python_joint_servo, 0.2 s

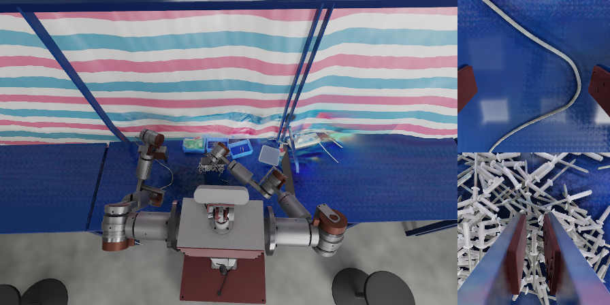R joints 150 -114 -141 -47 17 87 49, 513 83 26, 39 2 -92, 7 -100 0, 11. L joints -115 -88 105 -109 -12 133 -20, 460 422 107, -2 0 -100, -1 -100 0, 84. Camera -176 -26 1421, 48 1 -88, 4 -100 1
right.servo_j([2.624, -1.986, -2.465, -0.812, 0.291, 1.514, 0.858])
right.gripper.move(0.011)
left.servo_j([-2.001, -1.527, 1.833, -1.898, -0.201, 2.316, -0.345])
left.gripper.move(0.084)

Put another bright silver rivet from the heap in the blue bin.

right.servo_j([2.623, -1.985, -2.466, -0.815, 0.292, 1.514, 0.859])
right.gripper.move(0.000)
